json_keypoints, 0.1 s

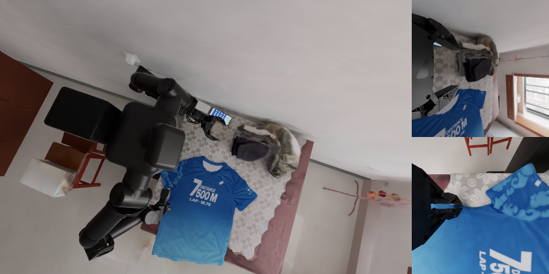R 62 -345 20, 0 -1 -100, 100 9 0, 9. L 267 232 195, 81 -10 -58, -13 -99 -2, 103. Camera 241 -42 1406, -6 17 -98, 94 34 1
{"right": {"points": [62.7, -344.0, 139.6, 48.0, -345.9, 19.6, 76.9, -343.4, 19.5]}, "left": {"points": [170.2, 243.4, 264.6, 259.0, 170.6, 193.9, 275.3, 292.5, 195.9]}}

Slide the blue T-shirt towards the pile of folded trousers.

{"right": {"points": [63.5, -347.5, 144.9, 53.2, -349.1, 25.0, 73.1, -347.0, 24.9]}}
